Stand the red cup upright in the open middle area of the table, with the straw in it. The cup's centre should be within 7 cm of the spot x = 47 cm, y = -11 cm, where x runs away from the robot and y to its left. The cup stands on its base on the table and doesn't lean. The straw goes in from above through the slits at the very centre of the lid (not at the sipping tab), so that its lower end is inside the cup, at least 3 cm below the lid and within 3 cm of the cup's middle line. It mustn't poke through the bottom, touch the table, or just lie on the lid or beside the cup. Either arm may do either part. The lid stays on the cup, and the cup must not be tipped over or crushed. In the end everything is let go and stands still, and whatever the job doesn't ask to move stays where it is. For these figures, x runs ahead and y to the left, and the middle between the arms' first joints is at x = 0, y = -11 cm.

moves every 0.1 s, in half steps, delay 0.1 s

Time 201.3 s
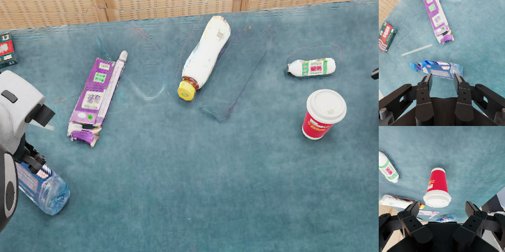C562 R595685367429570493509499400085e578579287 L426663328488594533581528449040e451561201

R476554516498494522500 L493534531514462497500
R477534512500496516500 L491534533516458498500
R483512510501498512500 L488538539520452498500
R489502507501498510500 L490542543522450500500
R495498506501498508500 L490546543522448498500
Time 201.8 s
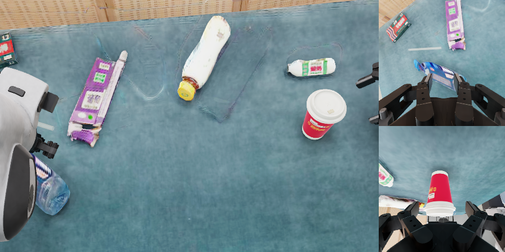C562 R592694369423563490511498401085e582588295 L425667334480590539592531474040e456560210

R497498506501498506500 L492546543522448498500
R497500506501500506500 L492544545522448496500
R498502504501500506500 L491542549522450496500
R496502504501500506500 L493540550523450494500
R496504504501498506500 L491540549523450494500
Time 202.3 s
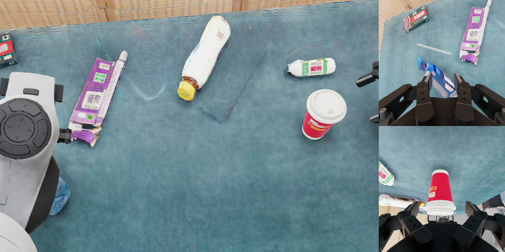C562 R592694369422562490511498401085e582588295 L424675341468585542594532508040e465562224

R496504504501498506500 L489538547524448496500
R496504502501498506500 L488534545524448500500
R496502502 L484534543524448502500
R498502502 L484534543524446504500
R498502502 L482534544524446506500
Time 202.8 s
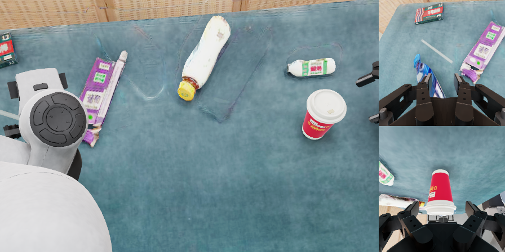C562 R592694369422562490511498401085e582588295 L424683349460582541588524540040e475568237

R498502502 L480536544524446506500
R496502502 L478540544524444506500
R496502504 L476542544524444506500
R498504504 L473548546522444506500
R498504504 L471554547521444508500
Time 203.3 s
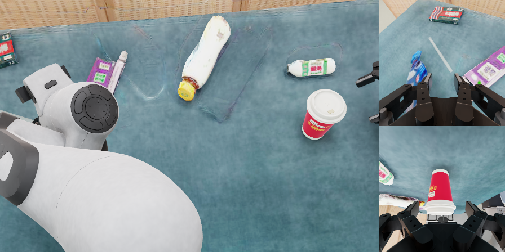C562 R592694369422561490511499401085e582588295 L422689356448577537571515568040e488580247

R498502504 L469556547521448508500
R498502504 L469554545519452508500
R498502504 L470550539517460508500
R498502504 L477536530512472505500
L480532524510476505500
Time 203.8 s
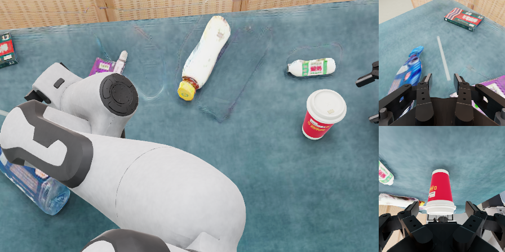C562 R591694369422561490512499401085e582588295 L419697362438573529550508586040e497594255

L484528521508478503500
L486526519508480501500
L488526519508482501500
L488526517508482501500
L489522513506486503500
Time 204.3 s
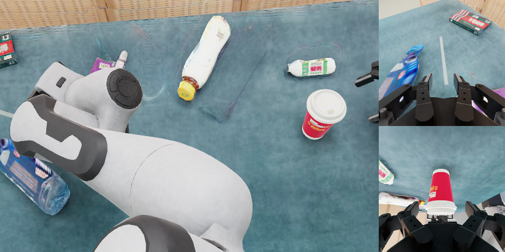C562 R591694369421560490512499401085e583589296 L417701365435572525540504591040e499601259

L491522513506486503500
L491524513506486503500
L491520511506488501500
L491518509504490500500
L493514507504494500500
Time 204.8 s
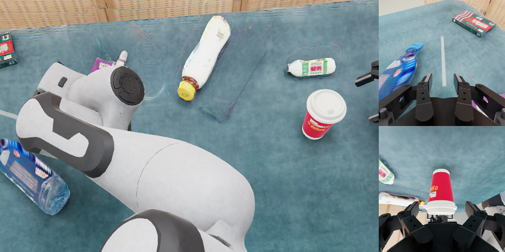C562 R591694370421560490512499401085e583589296 L416703367434571523535502594040e500604261

L493512505502494500500
L496510504
L496510504
L496510504
L496510504
L496510504
L496510504
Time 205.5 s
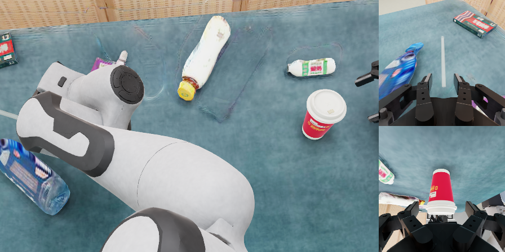C562 R591694370421560490512499401085e583589296 L416703367434571523534502594040e500605261

L498508502
L498504502
hold
hold
hold
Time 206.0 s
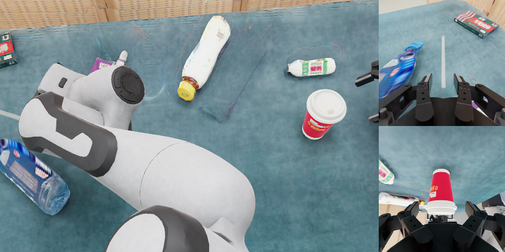C562 R591694370421560490512499401085e583589296 L415705367433571522532501595040e501607263

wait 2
R490506497 L496504502
R482512496 L490510503
R460528496 L473528511
R440542494 L458542518
R426556497 L445554527
R418564496 L439558532
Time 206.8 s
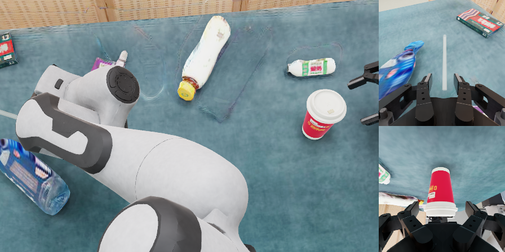C562 R586697369420558489512498401085e582589296 L412708368433572520530501595040e499609266

R426558495 L443554533502506502500
R440550494 L451548531502508504500
R460538496503502494500 L469538525500510504500
R474530497505504494500 L486530521500510502500
R486520499505504494500 L498520518500510502500
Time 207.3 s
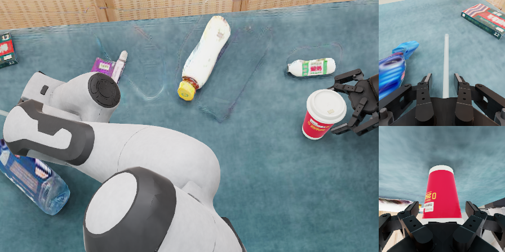C562 R574705368420558488513497401085e577590297 L402718371433571519529501596040e494615275

R494514499504502496500 L505512515500510502500
R498510502 L505504515502508502500
R500506504504502496500 L505502515502508502500
R500506504504502496460 L505502515500508502460
R500506504504502496460 L505502515500510502460
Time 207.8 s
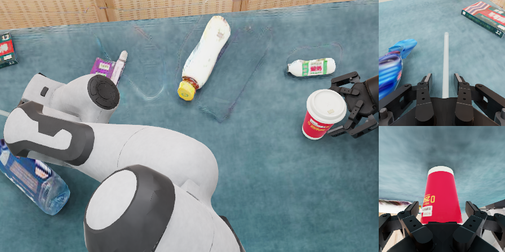C562 R573707367420558489512497401083e577590298 L401720371433571519529501596038e493617276

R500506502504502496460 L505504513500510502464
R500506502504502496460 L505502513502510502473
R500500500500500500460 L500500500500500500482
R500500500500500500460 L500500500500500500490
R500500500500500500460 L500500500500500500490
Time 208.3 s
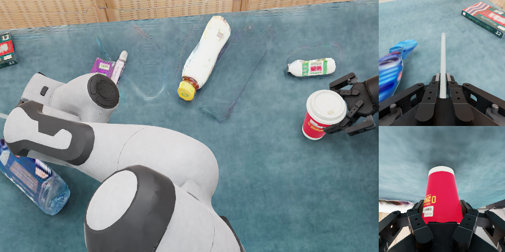C562 R573707367420558489512498401064e577589297 L401719371432571519529501596010e494617276

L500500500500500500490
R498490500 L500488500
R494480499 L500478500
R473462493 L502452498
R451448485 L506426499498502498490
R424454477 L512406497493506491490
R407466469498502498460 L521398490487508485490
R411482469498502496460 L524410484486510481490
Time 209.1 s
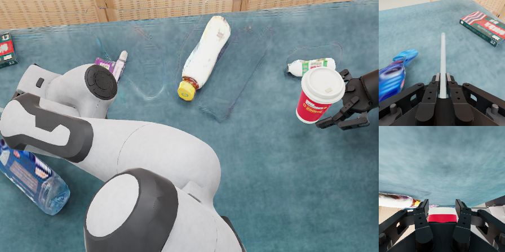C562 R567701367419557488514499401045e575586295 L400712373432571519528501596010e493614275

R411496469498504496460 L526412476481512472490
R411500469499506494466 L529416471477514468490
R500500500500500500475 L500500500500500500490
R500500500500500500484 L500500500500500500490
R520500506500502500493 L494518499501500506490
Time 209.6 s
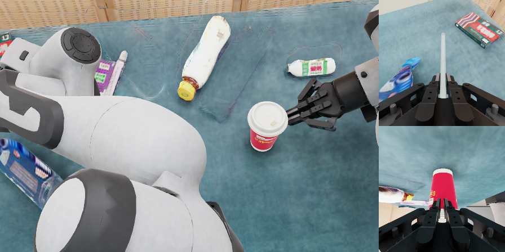C562 R553700363418556486515498401004e570581291 L403699373441579516530503595010e489600271

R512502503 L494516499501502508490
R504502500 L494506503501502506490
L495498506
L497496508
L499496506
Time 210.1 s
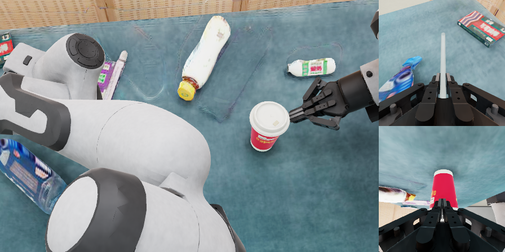C562 R555699363418556488514499401001e571581291 L403702373439578515529505595010e490603272

L497496506
R500504502 L497496506
R502504502 L497496506
R502504502 L497496506
R502504502 L498496504
R502504502 L498496504
R502504502500498498540 L498496504
R502504502500498498540 L498496504
R502504500500498498540 L498496504
R502504500500498500540 L498496504
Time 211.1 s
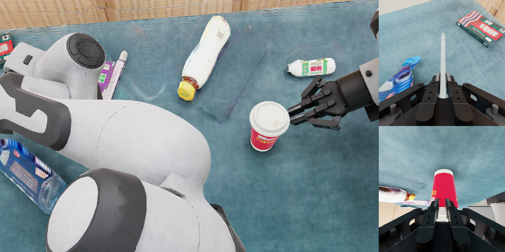C562 R554699363418556487514499401018e571581291 L403702373439577516530504595010e490603272

R502504500500498500540
R502504500500498500540
R504504498500498498540
R504502498500498498537
R502502498500498498529
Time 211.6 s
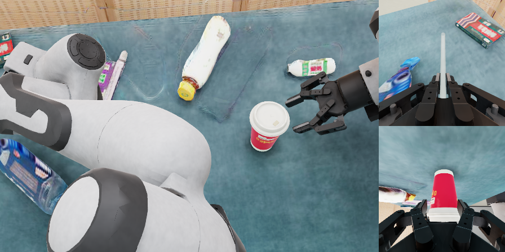C562 R554699363418556487515499401061e571581291 L403702374438577517530504595010e490603272

R502502498500498498520
R502502498500498500511 L498498498
L498500496
L498500496
L498500496
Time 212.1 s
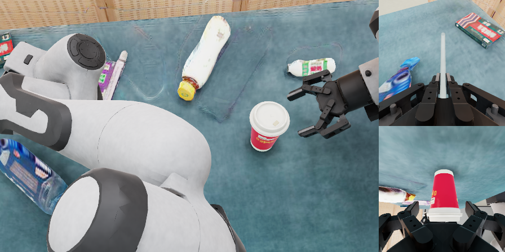C562 R554700363418556487515498401085e571581291 L403702374438577517530504595010e490603272

L498498496
hold
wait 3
R492504497500502498500
R484508494500502496500
R469514489501504492500
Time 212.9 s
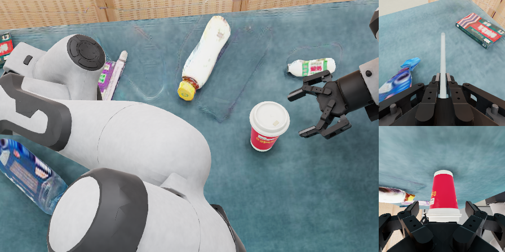C562 R554700363418556486516498401085e571581291 L402702373438577517530504595010e490603272

R457522484501508488500
R448530481501508488500
R439530482501508490500
R451518487503510494500
R459514492503510494500
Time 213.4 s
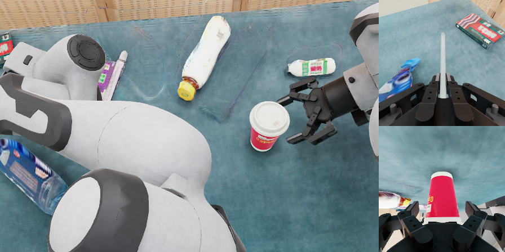C562 R547705361420558485517497401085e568581292 L402701373438577517530504595010e490603272

R466512495503510494500
R476508496502510496500
R476508496504510496500
R478510496504510496500
R482508498504510496500
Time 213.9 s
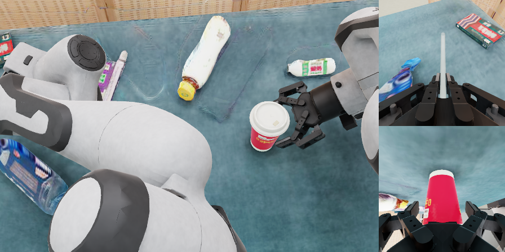C562 R543707360420559485516497401085e567581292 L402701373438577517530504595010e490603272

R486504499502510496500
R490502499502508496460
R492502499504508496460
R494502499504508496460
R494502499504508496460
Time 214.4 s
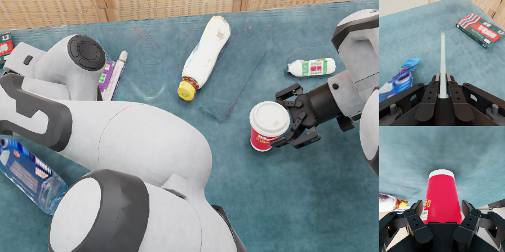C562 R542708360420559485516497401068e566582292 L402701373438577517530504595010e490603272

R494502499502508496460
R494502499502508496460
R494502499502508496460
R494502499502508496490
R494502499502508496490
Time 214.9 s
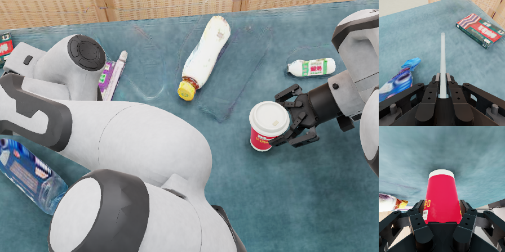C562 R541708360420559486516497401063e566581292 L402701373438577517530504595010e490603272

R494502499503508494490
R494502497503506494490
R496494498
R496486498
R498478498
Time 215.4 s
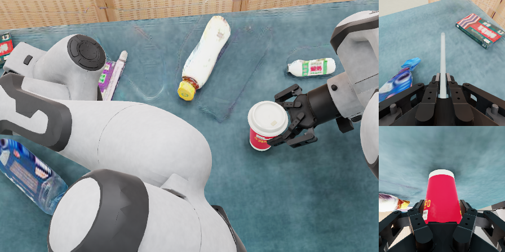C562 R541708360421560489513498401063e566580290 L402701373438577517530504595010e490603272

R500472498
R502474498
R502478498
R502484496
R502488496
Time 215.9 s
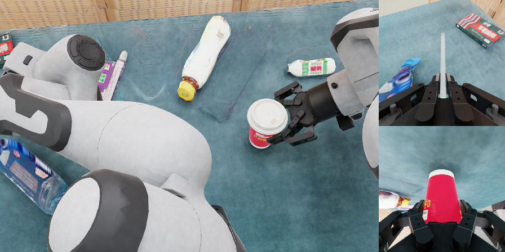C562 R540706360421560489513500401063e565579289 L402701373438577517530504595010e490603272

R502490496
R502490496
R502490496
R502490496
R502490498
R502492498
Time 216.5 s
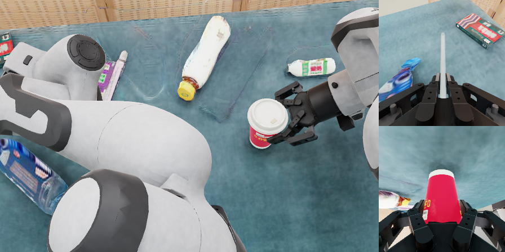C562 R541705360421561490512499401063e565578288 L402701373438577517530504595010e490603272

R500494498
R500498496
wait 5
R490498495 L504490500497502494490
R479498492 L510478499493504489490
R451498483 L519456494486508479490
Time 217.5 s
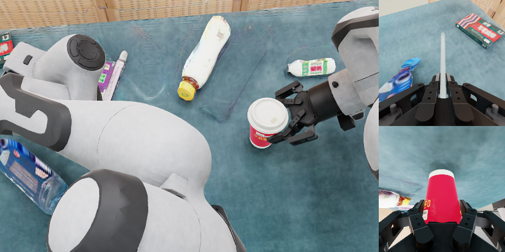C562 R540704360421561490512498401063e565578288 L403701373438577517530504595010e489602271

R428498479 L527436491479512470490
R433500483 L523442492481512472490
R423498483 L529434493479514468490
R420498480 L533434493477516464490
R431498485 L531444493479514468490
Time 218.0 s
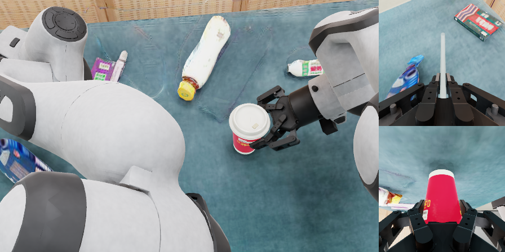C562 R529704356422561487514497401063e561576286 L406693372450586511536508593010e482590268

R426498481 L537438494479516466490
R420496480 L541436492477516466490
R431496485 L537444494481516470490
R423496483 L539442494479516468490
R419496482 L541440492477518468490
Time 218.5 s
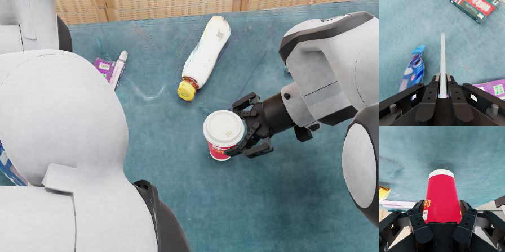C562 R515704352422561487514497401063e557574283 L412682370469595503545512589010e471579264

R429498485 L539450494481516472490
R423498483 L545448496481516468490
R419498482 L553448495479516466490
R431498485 L549458497481516468490
R423498484 L557454497479516464490
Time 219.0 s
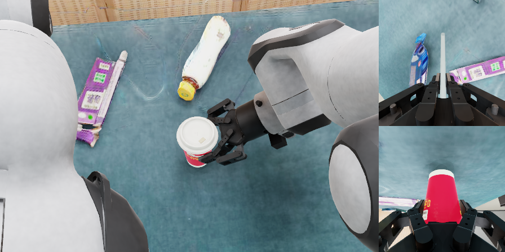C562 R501704348422561487514497401063e553572280 L418673366486599492554515583010e464574263

R419500484 L563452496478518462490
R435500488 L556464499481514466490
R451508491 L558464500483516466490
R468514497 L558468500483514468490
R480516504 L559470498483514468490
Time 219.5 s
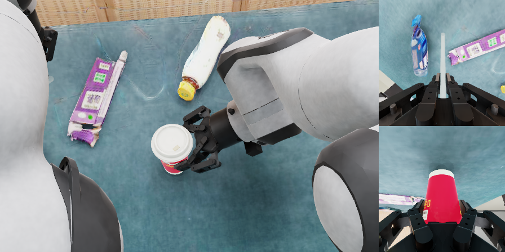C562 R489705344422561487514497401063e550572279 L426664364503598480562514577010e459574264

R485516507 L544480504488512477490
R489518509 L538486506490512479490
R489520509 L535492507490510481490
R491522509 L537494508490510481490
R491524509 L533498509492510483490
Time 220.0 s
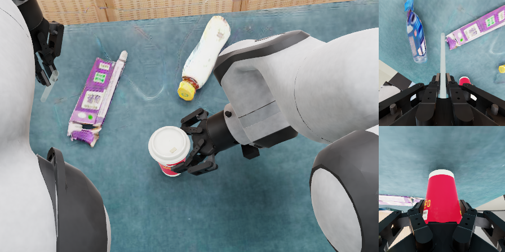C562 R488705343422561488513497401063e549572279 L432659361515595472567511573010e456574266

R491524511 L531500511491510485490
R489520511 L529504511491508487490
R489518513 L529504511491508487490
R489514513506500503490 L527506513493508487490
R489514513506500503490 L523508514495508489490
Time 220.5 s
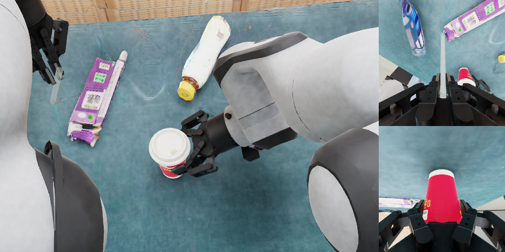C562 R489707343422561488512496401063e549573280 L436656360520592467570510571010e455575268

R489514513506500503490 L519512514497506492490
R489514513506500503490 L515514515497506494490
R489514513 L515514513499504494490
R491512511 L515514515499504494490
R493510513 L515514513499504494490
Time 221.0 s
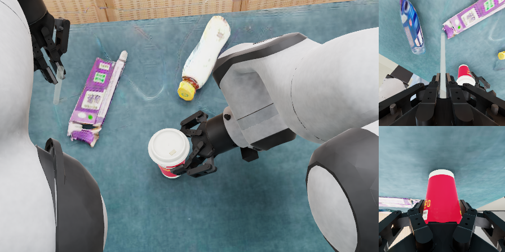C562 R488707343422561489512497401063e549573280 L437656360522592466571509570010e455576269

R493508513 L515514513498504496490
R493508513 L513514513498504496490
R493508513 L513514513498504496490
R493508513 L513514513498504496490
R495508514 L513514513498504496490
R495508512 L513514513498504496490
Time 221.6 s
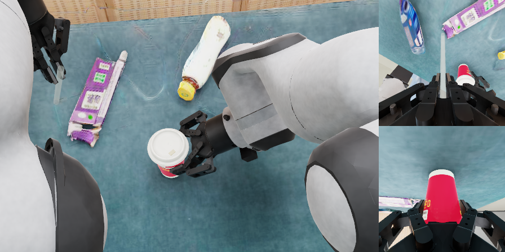C562 R487707343422561489512498401063e549573280 L437656360522592466571509570010e455576269

R499508508 L511514513
R499508506 L505510511
R502508504 L501506506
R502508504
R502508504 L500496502
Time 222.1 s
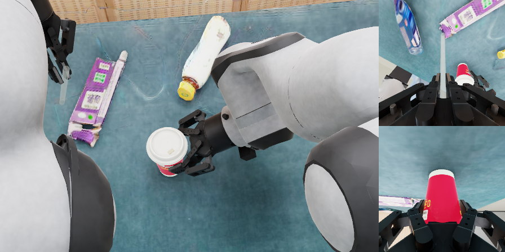C562 R487708344421561489512499401063e548574280 L438658362522591465572509569010e456578271

R502508504 L500494500
R502508504 L500496500
R502508504
R502508504
R502508504
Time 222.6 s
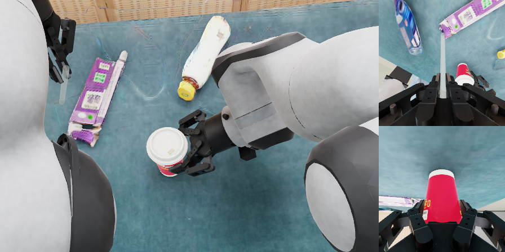C562 R487708344421561489512499401063e549574281 L438658362522591465572509569010e456578271

R502508504
R500508504
R500508504
R500508504
R502508504500500500522 L506496497498500498490
R502508504500500500522 L515494495498502496490
R502508504500500500522 L529490491497502494490
R500504502500500502515 L542488486495504493490
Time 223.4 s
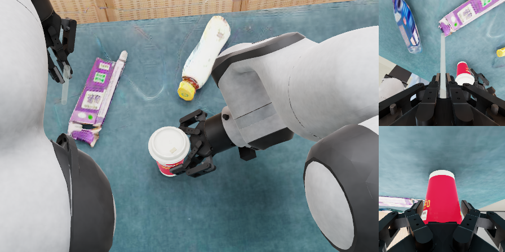C562 R487709344421561490512499401074e549574281 L440657361524590464572508568010e456578271

R512494503500500502507 L556488481495504491490
R522488504 L564488480495506491490
R550480505 L571486477495504491490
R574476505 L571484475493504491490
R590462503 L569482473493502491490
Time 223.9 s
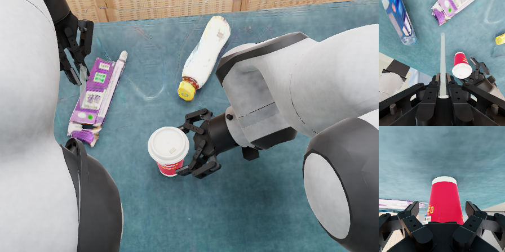C562 R490710346421561491511499401085e550575283 L449655359528587460575506566010e458578271

R597448497 L567482472495500493490
R579442492498496502500 L552484477496498496490
R564420486498496502500 L550484477496498496490
R552402479496494502500 L549484475494496495490
R549388473494494501500 L549484473495496493490
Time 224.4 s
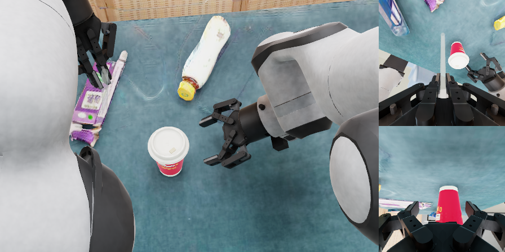C562 R505706351421561493510501401085e555573282 L459654356530585457578504562010e460578270

R537404469492496501500 L538486478496494496490
R539402468492498501500 L538488478496494496490
R542402464492498501500 L543488474494494495490
R548396464492498499500 L547488470494494495490
R540412464492498499500 L539490474494494495490
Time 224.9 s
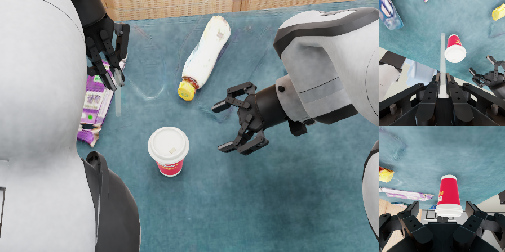C562 R512693352421561492512502401085e559568274 L465653354532583454579503561010e462578269

R542408464492500499500 L545492472494494495490
R544406464492498499500 L549492471493496493490
R538418461490498499500 L545492470492494495490
R534426463490498499500 L549494469493496493490
R528436464490498501500 L553496469493496493490
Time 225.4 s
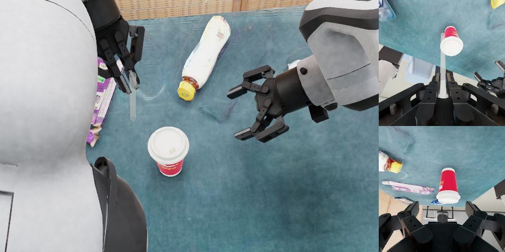C562 R519680353421561492512502401085e562564266 L472652352534581452580501560010e463578268

R518454464490498499500 L555500467491496491490
R512466463490498499500 L555502467491496491490
R507476465490498499500 L543504472492496495490
R505478464490498499500 L537506475492496495490
R505480464492498499500 L532508477492496495490
